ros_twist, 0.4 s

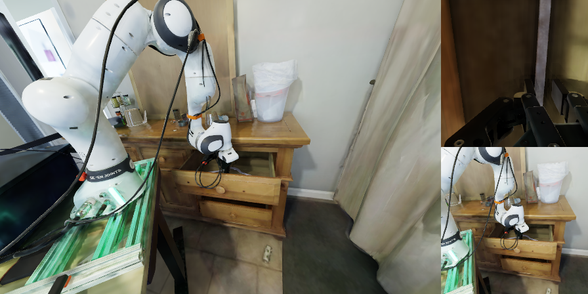R 424 93 -228, 1 1 -100, 55 84 2, 25. Camera 247 -493 299, 24 86 -46, 94 -32 -10

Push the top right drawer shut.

twist: {linear: {x: -0.001, y: 0.000, z: 0.007}, angular: {x: 0.00, y: 0.00, z: 0.00}}
gripper: {position: 0.025}
